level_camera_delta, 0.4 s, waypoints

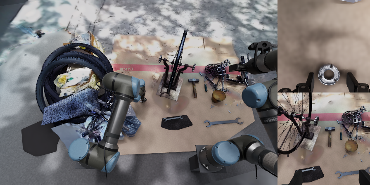R 504 653 509, 0 87 49, 100 2 -3, 88. L 1 1400 735, 0 100 0, -58 -1 81, 56. Camera 1423, -2 86 50, 100 2 0

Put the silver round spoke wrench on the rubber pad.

L500505499500500500461
